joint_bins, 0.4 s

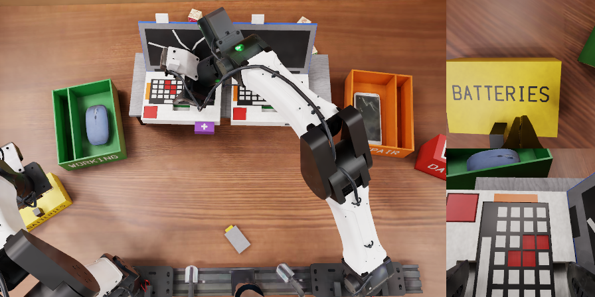R joints 32 134 116 -41 -35 -46, 426 134 133, 4 72 -69, 100 -5 1, 73. L joints 45 83 52 -45 -1 12, 198 456 94, 16 18 -97, 54 -84 -7, 0. Camera 24 27 902, 31 1 -95, -2 -100 -2

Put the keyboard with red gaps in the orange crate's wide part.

128 133 132 125 128 126 197 129 128 128 128 129 130 0
